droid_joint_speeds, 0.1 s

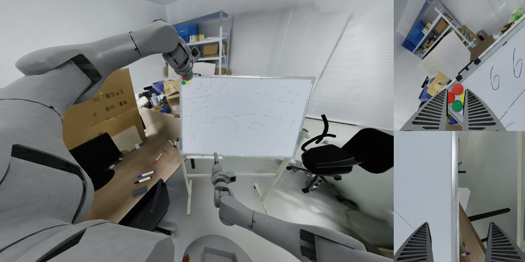R joints -29 -15 -78 -86 144 57 11, 602 62 7, 91 18 -36, -37 2 -93, 114. L joints -59 48 89 -98 -86 65 40, 809 252 552, 92 18 -36, -15 -68 -71, 33. Base. Head 12 36. Camera 48 37 674, 79 20 -58, 19 -98 -8

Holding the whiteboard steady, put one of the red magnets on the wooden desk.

[0.07, 0.09, 0.02, 0.23, 0.05, -0.14, 0.01, 0.18, 0.00, 0.00, 0.00, 0.00, 0.00, 0.00, 0.00, 0.71, 0.000, 0.000, 0.00, 0.00, 0.00]
